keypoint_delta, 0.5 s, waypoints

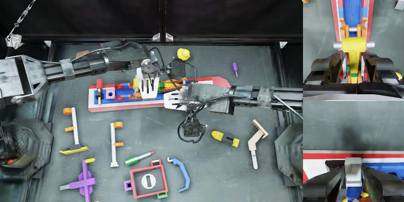R 84 799 296, -1 97 26, -100 0 -4, 23. L -41 775 336, 5 100 2, -5 -2 100, 35. Camera 849, -4 94 35, 100 4 0

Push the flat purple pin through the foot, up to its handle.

R500500500515500500485500499 L497461501497499505498499496
